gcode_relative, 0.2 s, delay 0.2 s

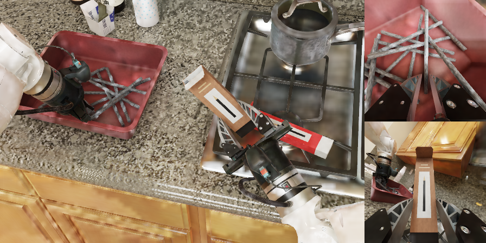R 534 -31 145, 78 56 26, 37 -76 53, 45. L 628 291 15, 24 -33 -91, -76 -65 4, 16. Camera -13 -19 839, 60 9 -79, 6 -100 -7

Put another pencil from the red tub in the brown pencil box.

T1 G91 G1 X0.0 Y0.0 Z0.0 A0.0 B0.0 C0.0 S31.1
T2 G91 G1 X0.2 Y-0.9 Z0.6 A0.0 B0.0 C0.0 S0.0
